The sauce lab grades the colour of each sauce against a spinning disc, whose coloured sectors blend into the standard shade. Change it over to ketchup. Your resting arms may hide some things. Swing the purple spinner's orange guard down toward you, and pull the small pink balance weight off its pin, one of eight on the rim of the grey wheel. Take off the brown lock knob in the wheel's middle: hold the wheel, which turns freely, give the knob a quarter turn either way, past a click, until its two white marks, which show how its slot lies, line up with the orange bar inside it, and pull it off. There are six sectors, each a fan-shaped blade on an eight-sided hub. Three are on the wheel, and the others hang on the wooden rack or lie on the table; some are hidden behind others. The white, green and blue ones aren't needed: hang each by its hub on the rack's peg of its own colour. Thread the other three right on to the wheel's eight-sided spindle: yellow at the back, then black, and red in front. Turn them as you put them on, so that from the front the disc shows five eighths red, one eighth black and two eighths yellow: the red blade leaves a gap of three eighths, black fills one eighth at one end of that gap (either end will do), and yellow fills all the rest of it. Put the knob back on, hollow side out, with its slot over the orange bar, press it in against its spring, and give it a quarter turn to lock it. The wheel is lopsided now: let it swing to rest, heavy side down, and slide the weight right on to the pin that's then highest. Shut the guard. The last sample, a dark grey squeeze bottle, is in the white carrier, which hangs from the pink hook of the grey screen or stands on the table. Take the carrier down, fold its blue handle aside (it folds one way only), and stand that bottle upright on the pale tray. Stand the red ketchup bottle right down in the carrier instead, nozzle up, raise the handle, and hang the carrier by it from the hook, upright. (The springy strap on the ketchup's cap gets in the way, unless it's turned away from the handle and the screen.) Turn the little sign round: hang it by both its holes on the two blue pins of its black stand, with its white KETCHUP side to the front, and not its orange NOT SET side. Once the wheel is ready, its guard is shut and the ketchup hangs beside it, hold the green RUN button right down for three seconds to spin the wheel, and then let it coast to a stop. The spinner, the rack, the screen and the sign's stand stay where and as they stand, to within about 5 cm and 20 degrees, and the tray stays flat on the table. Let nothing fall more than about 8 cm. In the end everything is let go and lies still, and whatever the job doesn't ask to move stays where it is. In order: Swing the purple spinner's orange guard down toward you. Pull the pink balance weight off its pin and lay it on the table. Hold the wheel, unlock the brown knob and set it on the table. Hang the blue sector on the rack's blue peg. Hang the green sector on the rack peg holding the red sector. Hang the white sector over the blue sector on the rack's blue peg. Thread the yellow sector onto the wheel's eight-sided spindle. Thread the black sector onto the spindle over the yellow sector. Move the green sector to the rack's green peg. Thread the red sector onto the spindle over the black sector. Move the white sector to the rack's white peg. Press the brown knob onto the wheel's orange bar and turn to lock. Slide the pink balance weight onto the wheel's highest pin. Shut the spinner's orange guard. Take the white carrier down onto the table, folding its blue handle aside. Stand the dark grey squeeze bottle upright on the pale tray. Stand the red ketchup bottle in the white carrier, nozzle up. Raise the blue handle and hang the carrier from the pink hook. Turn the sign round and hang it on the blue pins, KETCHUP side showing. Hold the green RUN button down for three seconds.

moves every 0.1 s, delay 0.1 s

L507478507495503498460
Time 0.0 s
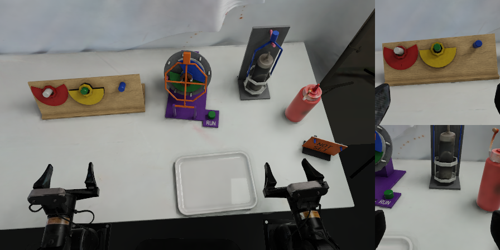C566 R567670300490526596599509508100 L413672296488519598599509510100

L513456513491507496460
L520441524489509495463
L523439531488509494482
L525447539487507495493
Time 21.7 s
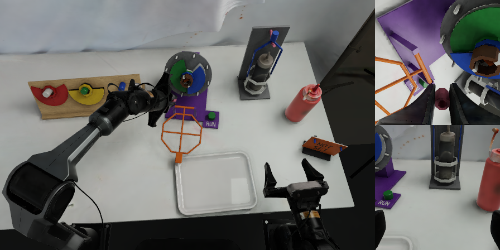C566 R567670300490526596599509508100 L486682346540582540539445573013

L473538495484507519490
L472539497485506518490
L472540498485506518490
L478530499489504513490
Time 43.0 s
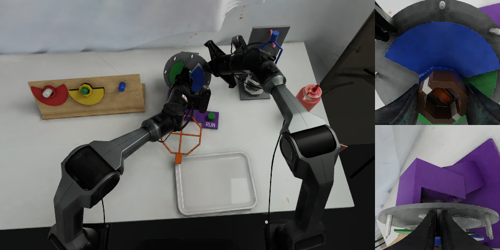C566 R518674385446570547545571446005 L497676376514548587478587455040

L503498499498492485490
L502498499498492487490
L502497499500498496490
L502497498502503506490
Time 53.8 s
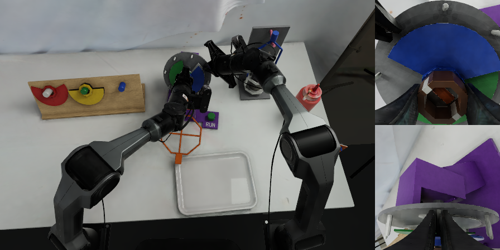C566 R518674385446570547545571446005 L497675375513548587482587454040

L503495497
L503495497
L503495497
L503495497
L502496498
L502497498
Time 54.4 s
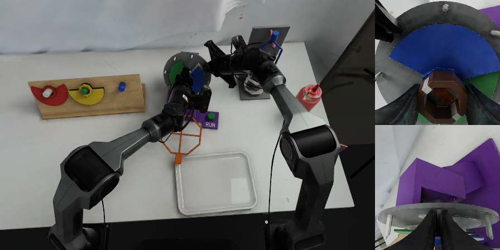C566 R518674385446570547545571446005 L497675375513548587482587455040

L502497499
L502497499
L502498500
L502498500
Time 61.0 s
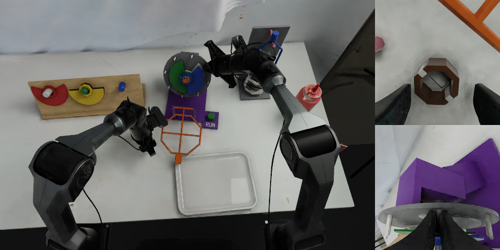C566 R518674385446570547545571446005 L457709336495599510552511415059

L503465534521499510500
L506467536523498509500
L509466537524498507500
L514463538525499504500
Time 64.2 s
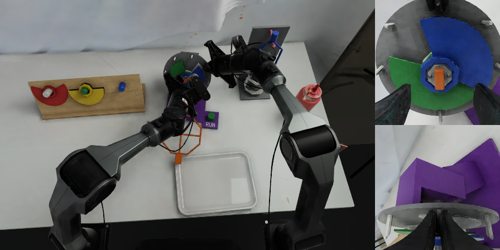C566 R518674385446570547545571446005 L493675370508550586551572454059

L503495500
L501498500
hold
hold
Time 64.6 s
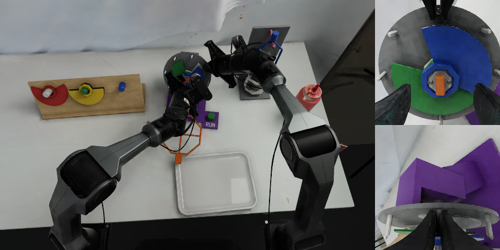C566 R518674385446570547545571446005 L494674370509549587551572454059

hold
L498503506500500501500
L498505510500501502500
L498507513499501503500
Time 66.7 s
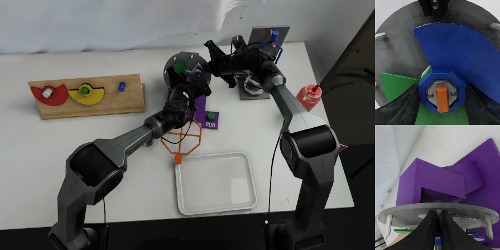C566 R518674385446570547545571446005 L494678377510550586546574452042

L500500500500500500489
L500499500500500500489
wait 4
L500496493
L499492486
L498489481
L497487479
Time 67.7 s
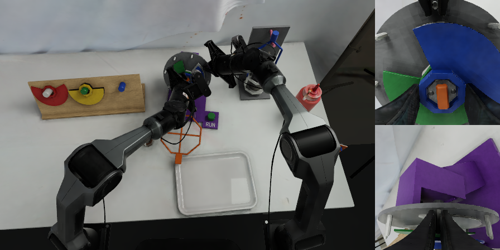C566 R518674385446570547545571446005 L494677375510550586546574451042

L498490484
L499493490
L499496494
L498498496
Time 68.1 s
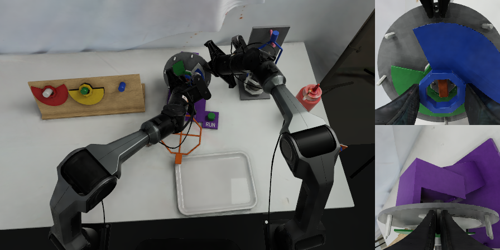C566 R518674385446570547545571446005 L494675372510550586546575452042

L498498496
L499498496
L500498497
L500499498
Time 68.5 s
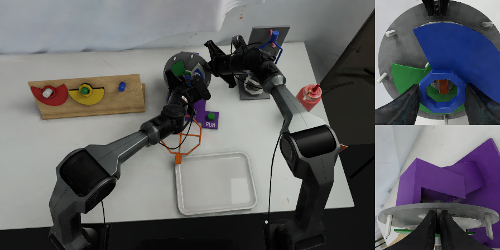C566 R518674385446570547545571446005 L493674371509550586546574452042

hold
hold
hold
hold
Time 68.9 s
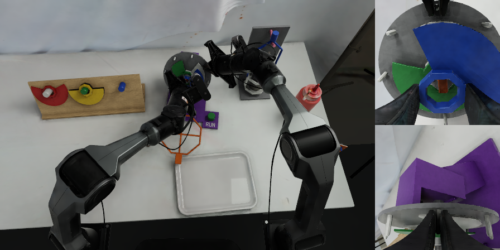C566 R518674385446570547545571446005 L493675371509550586547574452042

L490500490495502502490
L479499480489503504490
L476501476485507505490
L478502478484510504490
L484499481487514500490
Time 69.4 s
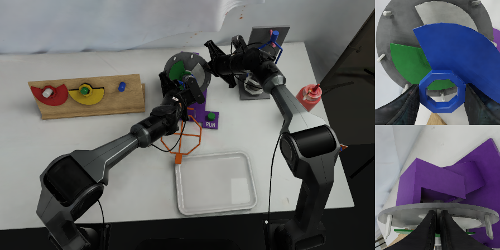C566 R518674385446570547545571446005 L486674364510562578541569440042

L490494483490517497490
L491489488497518493490
L490486494504518491490
L479491504511512493490
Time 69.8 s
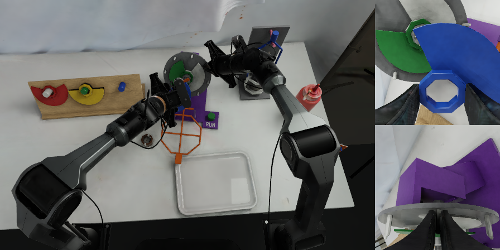C566 R518674385446570547545571446005 L482673359526568569532561428042

L469496513516507495490
L472498514515502496490
L471500515514498499490
L468501515513495501490
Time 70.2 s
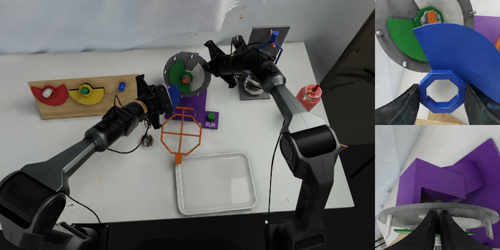C566 R518674385446570547545571446005 L473674361532559575530568433042

L464503514512492504490
L471501511509492505490
L466502510509490506490
L470501509507491505490
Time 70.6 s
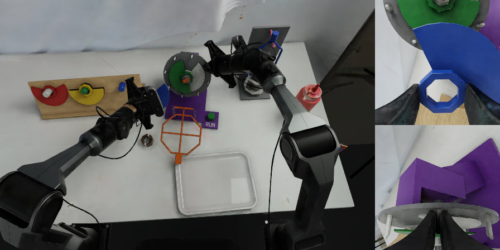C566 R518674385446570547545571446005 L465676362525554581532574441042

L463503508507490507490
L458505506506489509490
L453506505506487510490
L462503505506490508490
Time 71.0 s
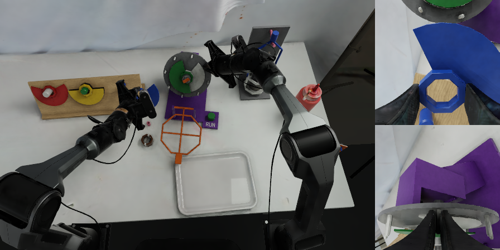C566 R518674385446570547545571446005 L454678362513551585530579447042

L467504507505491508490
L471505508504492507490
L472507508503493508490
L474510507501493507490
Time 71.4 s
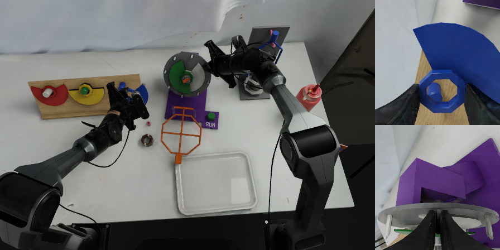C566 R518674385446570547545571446005 L446679363504549587529583452042

L477510507501494506490
L480509506501495505490
L483507505501495504490
L487506507501497504490
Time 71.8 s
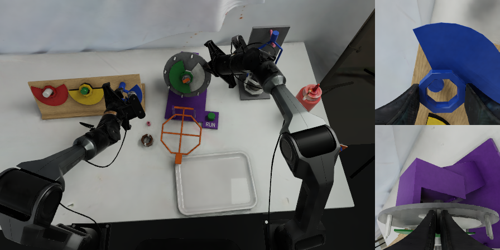C566 R518674385446570547545571446005 L441681363498549587527584453042

L491506509501498503490
L492505509501498503490
L493502510502498502490
L494500511503498502490
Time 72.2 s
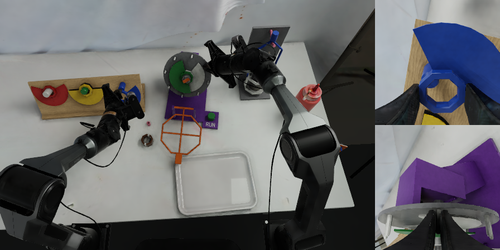C566 R518674385446570547545571446005 L440683364497550586527584452042

L494499510503498502490
L495499509503499502490
L495498508503499502490
L495497507503499501490
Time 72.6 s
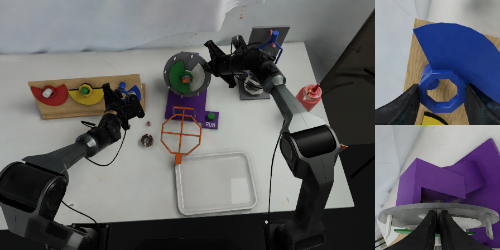C566 R518674385446570547545571446005 L440684365497550586527584452042

L494497507502498501490
L494498507502498501490
L495498505
L497499503
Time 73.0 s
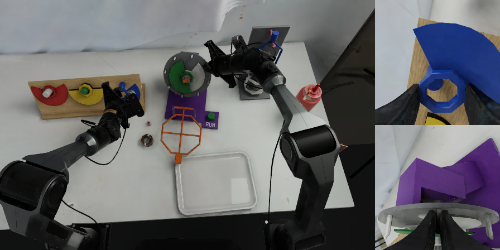C566 R518674385446570547545571446005 L439683366496549587527585454042

hold
hold
hold
hold
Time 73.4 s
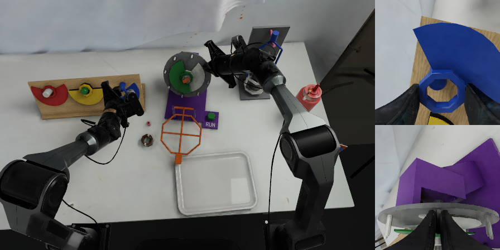C566 R518674385446570547545571446005 L439683367495548588526585455042

hold
L500500501499499499490
L501500502498497499490
L500502504498497499490
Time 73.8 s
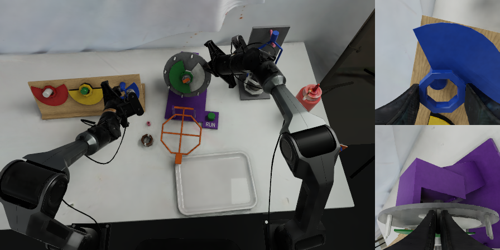C566 R518674385446570547545571446005 L438682367494548587527585455042

L500506506
L501508506
L502507505
L502506505
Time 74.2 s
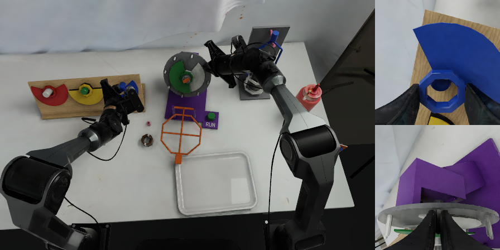C566 R518674385446570547545571446005 L437684369491549587529584455042

L502505506
L503505506
L503506507
L503505504
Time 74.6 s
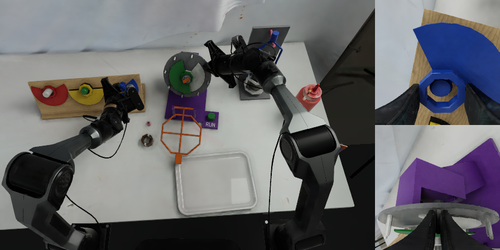C566 R518674385446570547545571446005 L437685372491549587529585455042

L502504501
L502502499
L503502499
L503502499
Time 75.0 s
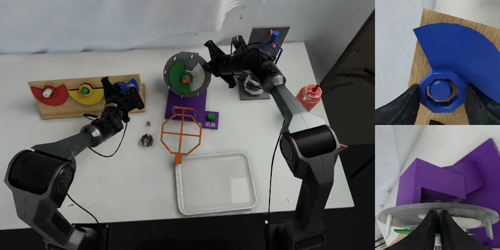C566 R518674385446570547545571446005 L437686372492549587529584455042

L503502499
L503502499
L502501499
hold
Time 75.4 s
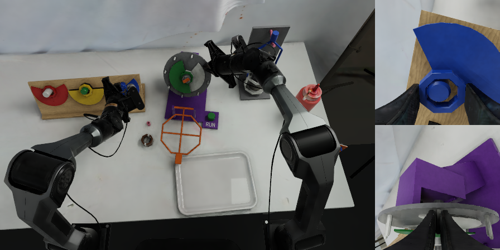C566 R518674385446570547545571446005 L438686372492550587529584454042

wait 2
L500506509
L499511518
L498510517
L498507511
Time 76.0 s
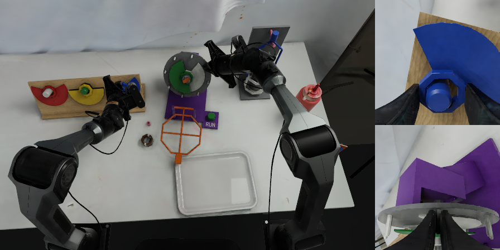C566 R518674385446570547545571446005 L438688376493550587529584454042

L499504504500500500517
L500502502500500500517
L499501501500500500513
hold
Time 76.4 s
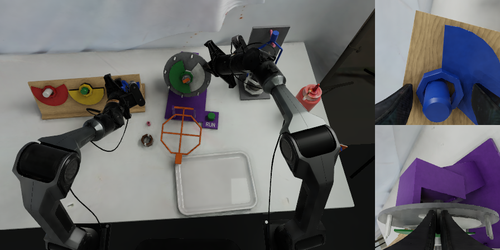C566 R518674385446570547545571446005 L438689377493550586529584454057

hold
hold
hold
L501492488
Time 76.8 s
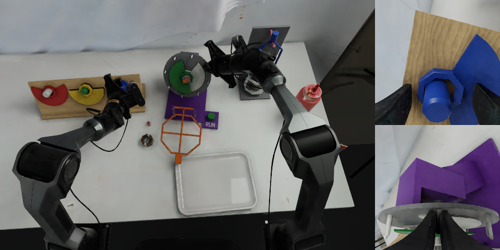C566 R518674385446570547545571446005 L437689377493550586529584454058

L503484475
L516479473500503497500
L529477478500506493500
L531482485500507492500
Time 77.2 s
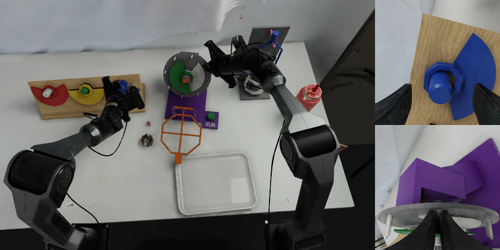C566 R518674385446570547545571446005 L441683372496549587530584454058

L536486490498509490500
L540488493498510489500
L544487496498511489500
L547484496497511489500
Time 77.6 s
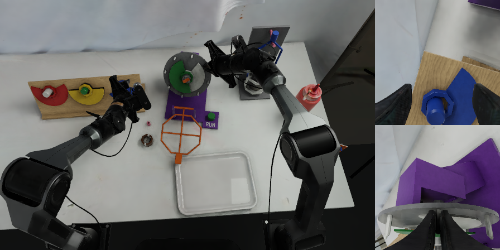C566 R518674385446570547545571446005 L452681370510551585535579449058

L547483494496511489500
L547483493495511489500
L545484490494510491500
L543484488493509492500
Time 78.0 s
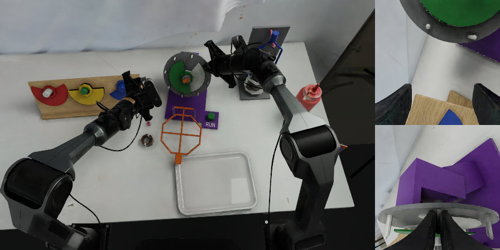C566 R518674385446570547545571446005 L466677370525554581537572441058

L536486486492507494500
L531488486492505496500
L529491485490502498500
L523493488492498500500
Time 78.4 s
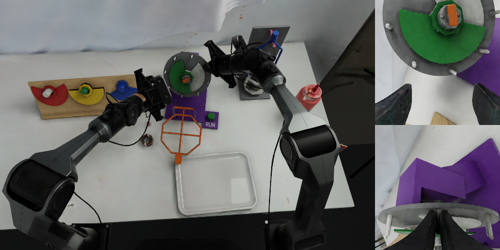C566 R518674385446570547545571446005 L476675367533560573538563432058

L526495486489495501500
L522502491491489503500
L519508495493485504500
L513511502499483503500
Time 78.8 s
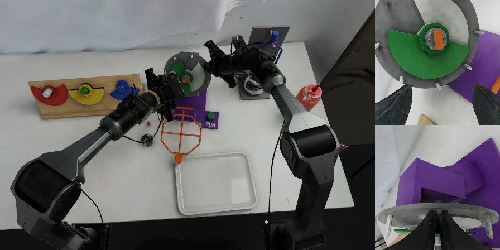C566 R518674385446570547545571446005 L483675364524567570543557430058

L509511508504483503500
L513504511509485499500
L517498512512488497500
L515495509511492496500
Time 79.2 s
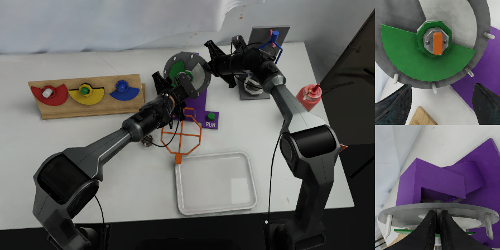C566 R518674385446570547545571446005 L486677367510562578553562443058

L513495509509495497500
L511497508507497497500
L510498508505498498500
L509499506504499498500
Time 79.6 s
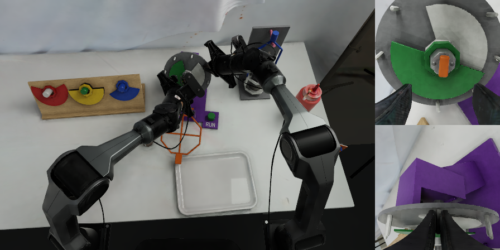C566 R518674385446570547545571446005 L489676370509555583558565451058

L509499506504499499500
L509499505504499499500
L509499505504499499500
L507498503503499499500
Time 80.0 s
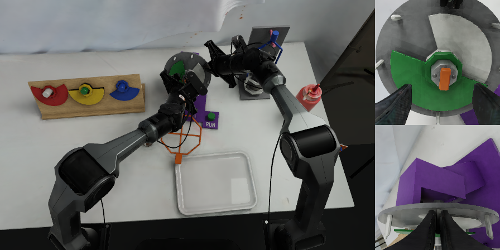C566 R518674385446570547545571446005 L491677372509552585560565454058

L505498501
L503498499
L503499499
L502499498
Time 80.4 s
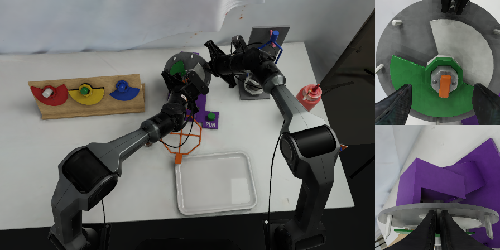C566 R518674385446570547545571446005 L492677373509550586561565455058

L502499498
L502499498
hold
hold
